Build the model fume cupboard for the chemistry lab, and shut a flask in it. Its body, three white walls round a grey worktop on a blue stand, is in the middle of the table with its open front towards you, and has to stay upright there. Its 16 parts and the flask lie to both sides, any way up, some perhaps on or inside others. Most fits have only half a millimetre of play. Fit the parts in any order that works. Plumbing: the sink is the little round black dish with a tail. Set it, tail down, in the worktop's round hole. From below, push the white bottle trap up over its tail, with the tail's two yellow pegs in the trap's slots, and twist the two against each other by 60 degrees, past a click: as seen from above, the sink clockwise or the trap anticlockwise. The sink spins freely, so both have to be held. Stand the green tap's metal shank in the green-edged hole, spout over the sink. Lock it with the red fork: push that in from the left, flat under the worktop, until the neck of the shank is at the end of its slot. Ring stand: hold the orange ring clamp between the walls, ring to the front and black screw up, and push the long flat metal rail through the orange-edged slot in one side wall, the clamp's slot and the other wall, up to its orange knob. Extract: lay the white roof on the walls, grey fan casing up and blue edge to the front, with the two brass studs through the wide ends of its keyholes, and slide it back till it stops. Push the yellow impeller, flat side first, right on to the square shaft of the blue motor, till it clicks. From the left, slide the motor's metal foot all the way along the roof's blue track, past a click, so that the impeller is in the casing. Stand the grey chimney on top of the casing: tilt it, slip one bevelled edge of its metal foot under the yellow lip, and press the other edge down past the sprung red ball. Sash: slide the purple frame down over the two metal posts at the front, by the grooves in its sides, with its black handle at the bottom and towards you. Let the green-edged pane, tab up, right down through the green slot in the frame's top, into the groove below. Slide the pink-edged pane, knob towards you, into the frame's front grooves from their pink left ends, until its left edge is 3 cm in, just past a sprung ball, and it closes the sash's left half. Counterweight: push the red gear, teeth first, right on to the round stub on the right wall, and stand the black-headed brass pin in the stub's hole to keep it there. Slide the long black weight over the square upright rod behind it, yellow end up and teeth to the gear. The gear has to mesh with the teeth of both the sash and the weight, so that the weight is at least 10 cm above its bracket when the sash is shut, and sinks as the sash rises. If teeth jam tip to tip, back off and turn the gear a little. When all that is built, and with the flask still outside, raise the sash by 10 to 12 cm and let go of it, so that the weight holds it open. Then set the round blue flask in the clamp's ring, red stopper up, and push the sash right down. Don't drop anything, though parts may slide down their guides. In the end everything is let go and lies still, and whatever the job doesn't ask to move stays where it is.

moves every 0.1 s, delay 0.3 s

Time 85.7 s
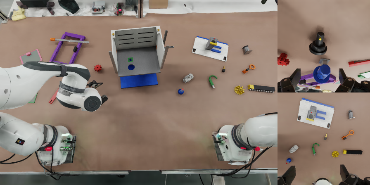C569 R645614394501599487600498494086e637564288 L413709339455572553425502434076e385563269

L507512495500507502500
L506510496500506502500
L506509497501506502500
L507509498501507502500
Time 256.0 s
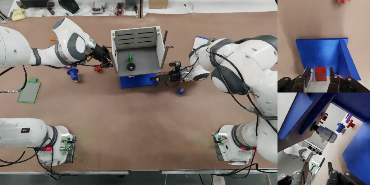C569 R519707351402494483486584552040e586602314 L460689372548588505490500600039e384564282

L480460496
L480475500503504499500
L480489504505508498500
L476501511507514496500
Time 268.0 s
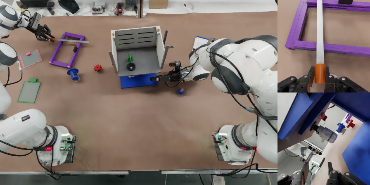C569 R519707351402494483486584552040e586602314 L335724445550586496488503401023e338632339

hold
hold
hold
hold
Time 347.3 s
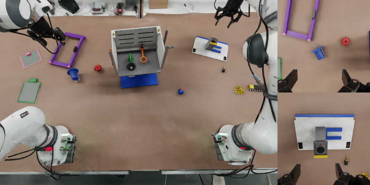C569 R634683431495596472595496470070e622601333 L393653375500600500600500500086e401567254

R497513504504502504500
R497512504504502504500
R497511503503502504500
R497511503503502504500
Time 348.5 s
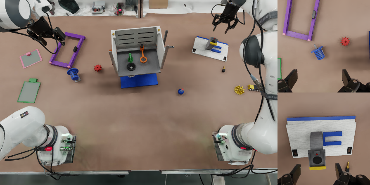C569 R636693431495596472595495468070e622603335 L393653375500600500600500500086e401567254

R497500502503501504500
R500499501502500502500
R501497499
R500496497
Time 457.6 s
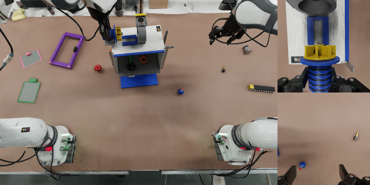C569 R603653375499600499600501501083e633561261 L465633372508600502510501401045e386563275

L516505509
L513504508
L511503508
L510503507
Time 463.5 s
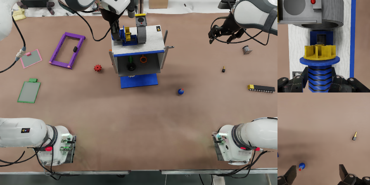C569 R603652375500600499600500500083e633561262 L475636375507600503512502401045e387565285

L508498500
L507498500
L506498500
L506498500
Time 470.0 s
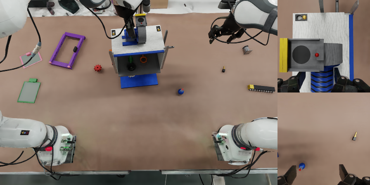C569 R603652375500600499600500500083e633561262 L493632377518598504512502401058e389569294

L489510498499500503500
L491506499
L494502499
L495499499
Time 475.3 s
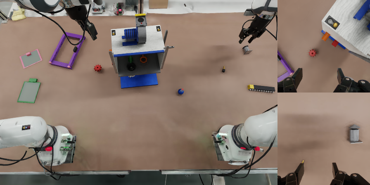C569 R679697413501598479600501508058e647584320 L439636376505600503572499431070e385562264

R537525519493497498500 L480505498501486498500
R538527520493497498494 L477506498501485498500
R539529521493497498494 L474507498501483498500
R540529521493497499494 L472507498501482498500
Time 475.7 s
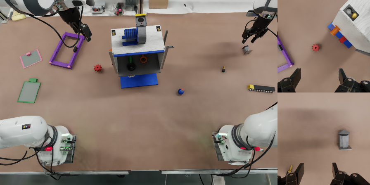C569 R688702416502597476600501509058e650591327 L432639376503600502580499440075e385563261

R539528519494497499500 L467509498500480498505
R537527517494497499500 L464510498500479498505
R530524514495498498500 L470509498501481498500
R522518509496498498500 L469509499501480499500
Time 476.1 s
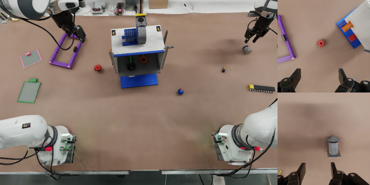C569 R698708422502596472599501510052e655604334 L421643375501600502589499454076e386563258

R515513505497498498500 L468510499501480499500e497501492
R510509501497498499500 L472508499501482499500e497500493
R509506498496499499500 L472507500501483499505
R508506497496499499500 L475506500501485500505
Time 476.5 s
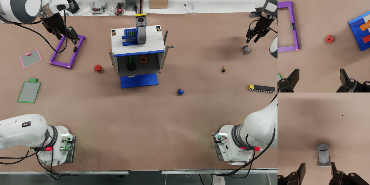C569 R703712425503596471599501511052e659613338 L410647375501600500595500469081e386563256

R509507497496499499500 L478504501501487501500
R508509499 L481503502501489501500
R506507501 L484501502502490502500
R503503503 L487500503502492502500
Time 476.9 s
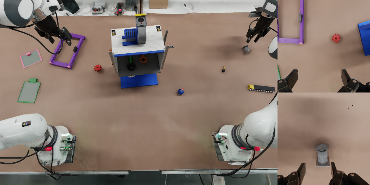C569 R703711425503595469599500511052e659615338 L401650374502600499599498484086e386563256

R500498503 L489499502502493502500
R498495502 L489498502502494502500
R498495501 L489498503502494502500
R498497499 L489498503502494502500
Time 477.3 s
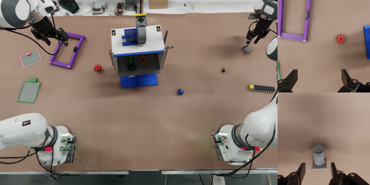C569 R706715425504594467599500512052e661619339 L396653374502600498600498493086e386563256

R499499497 L490498503502495502500
R499500497 L493498503502496502500
R499500497 L496497503502497502500
R499500497 L498496503502498502500
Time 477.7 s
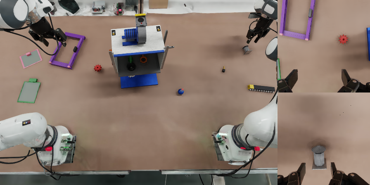C569 R705714426504595468599500512052e661620339 L394653374502600498600498498086e386563256

R499500497 L499495503502498502500
R499500497 L499495503502498502500
R499499498 L499495503502498502500
R499498499 L500496503
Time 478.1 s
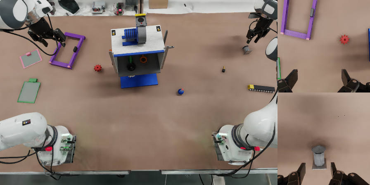C569 R705714426504595468599500512052e661620339 L393654374502600498600498499086e386563256

R499497499 L501497502
R499497500 L502498501
L503499501
L503500500
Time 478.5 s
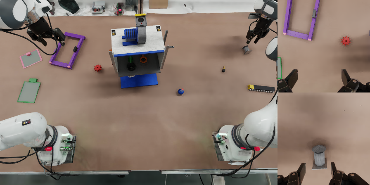C569 R705714425503594467599501512052e661619339 L392653374500600500600500501086e386563255

L502500500
R502502501
R502502501
R502501501
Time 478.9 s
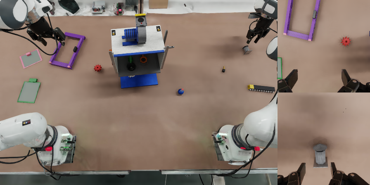C569 R705713425503594467599501512052e661618339 L393652374499600500600501501086e386563255

hold
hold
hold
R501512496
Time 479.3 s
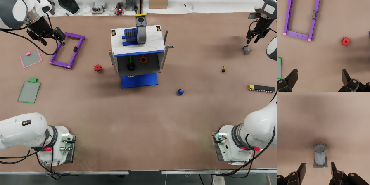C569 R705713425504594467599500512052e661618339 L392652374500600500600500501086e386563255

R502522493
R501521492
R500524490
R500521490
R500520491
R500517491
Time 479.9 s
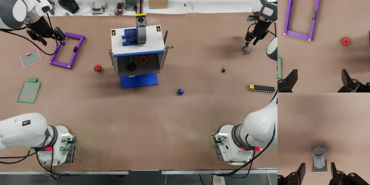C569 R705719423504595468599500512052e661618339 L393652374500600500600500501086e386563255

R500511493
R500509495
R500507496
R500507496
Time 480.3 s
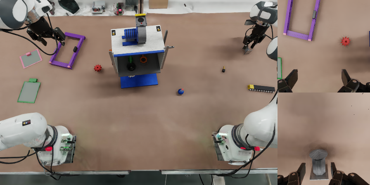C569 R706725421504595468599500513052e661618339 L393652374500600500600500501086e386563255

R501508496
R501509495
R501508496
R500506497
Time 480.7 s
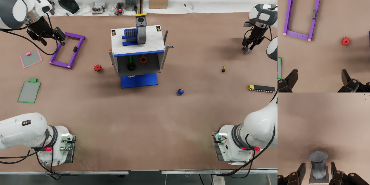C569 R706727421504595468599500513052e661618339 L393652374500600500600500501086e386563255

R500503498
hold
hold
hold
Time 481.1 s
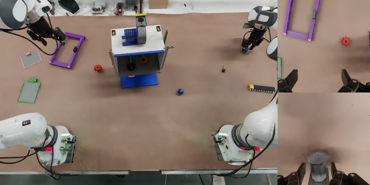C569 R706730419504594468599500513052e661618339 L393652374500600500600500501086e386563255

hold
R500500499500500500460
R500500499500500500460
R500500499500500500460
R500500500500500500463
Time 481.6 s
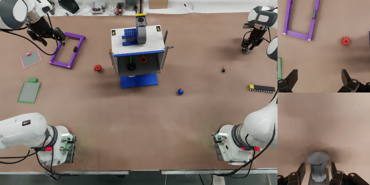C569 R706730419504595468599500513051e661618339 L393653374500600500600500501086e386563255

R500499500500500500472
R500499500500500500472
R500499500500500500472
hold
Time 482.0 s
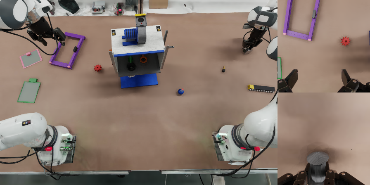C569 R706730419504594467599500513028e661618339 L393653374500600500600500501086e386563255

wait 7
R498489500
R497477500
R483466497503500501490
R469459493505500501490
R451455488508500502490
R438453484510501502490
R431452479511501502490
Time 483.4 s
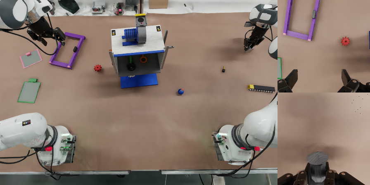C569 R705725420504595469599500513028e660614337 L393653374500600500600500500086e386563255

R429453477511501503490
R430454476512502503490
R432455477512502503490
R434455479513503504490
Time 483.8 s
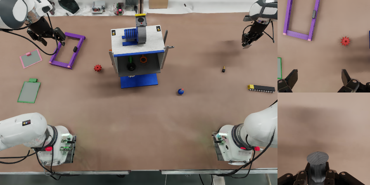C569 R690711419505598479599498514028e653596329 L393653374500600500600500500086e386563255

R435455481513503505490
R435455483513503505490
R436454484513503505490
R435454485513503505490
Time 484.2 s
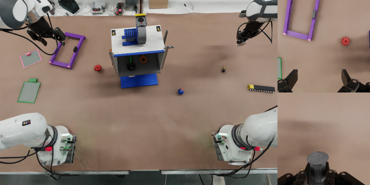C569 R671698414504599491599497515028e645579315 L393653374500600500600500500086e386563255

R435454486513502505490
R436453487513502505490
R436452488513503505490
R436452489513503505490
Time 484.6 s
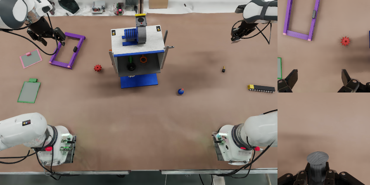C569 R652685410503600503599497514028e639569299 L393653374500600500600500500086e386563255

R436452489513503505490
R437452489513502505490
R437451490513502506490
R438451490513502505490
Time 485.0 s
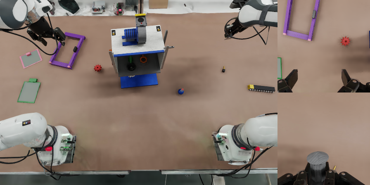C569 R633672406501599515599496514028e635564284 L393653374500600500600500500086e386563255

R438450491513502505490
R439450491513502505490
R439450492513502505490
R441449492513502504490
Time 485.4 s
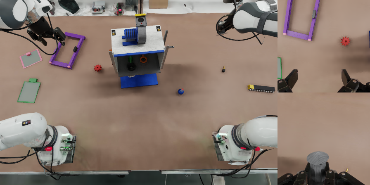C569 R614659403499596528599497514028e633561271 L393653374500600500600500500086e386563255

R442449493513502504490
R443449493513502503490
R443449494512502503490
R443451495512502503490
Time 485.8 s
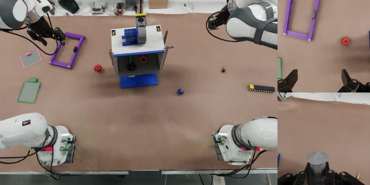C569 R593644398496591541599498513028e631561260 L393653374500600500600500500086e386563255

R442451497512501504490
R445455499511501504490
R449460500510501504490
R457466502508501504490
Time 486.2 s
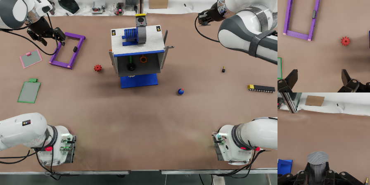C569 R576633394496585552599497513028e629562254 L393653374500600500600500500086e386563255

R458469503508502504490
R458469504509502504490
R463472505508502504490
R460473505508501504490
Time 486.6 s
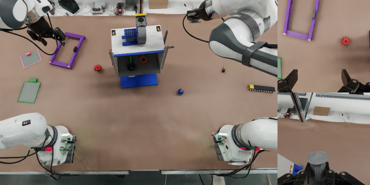C569 R562626391494580559599497513028e627563251 L393653374500600500600500500086e386563255

R458474505509501504490
R464476507507502504490
R460477506507502504490
R456476506508501505490
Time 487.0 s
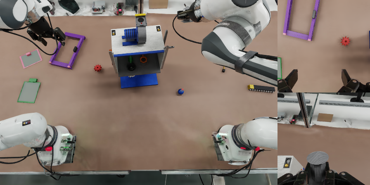C569 R551621389494575566599497513028e625563250 L393653374500600500600500500086e386563255

R464479509506501505490
R459479508506500505490
R455479509506500506490
R462480511504500506490
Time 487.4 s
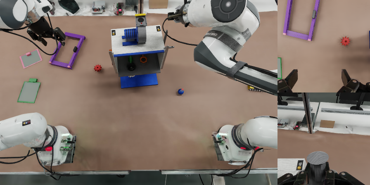C569 R542619387495570571599495512028e622564250 L393653374500600500600500500086e386563255

R457480510504500507490
R455478509505500507490
R449476508506501507490
R445476506507501507490
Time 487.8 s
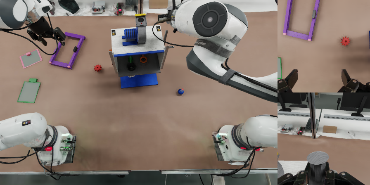C569 R533617384495564576599495512028e619564250 L393653374500600500600500500086e386563255

R445475506506501507490
R449474507505501507490
R462474509502501507490
R467474511501501508490
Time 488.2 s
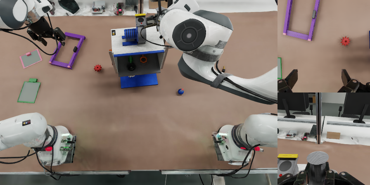C569 R519616382494556583599494512028e615565255 L393653374500600500600500500086e386563255

R471474512501500509490
R467474509501499510490
R473478510499500509490e501500532
R481478513499501509490
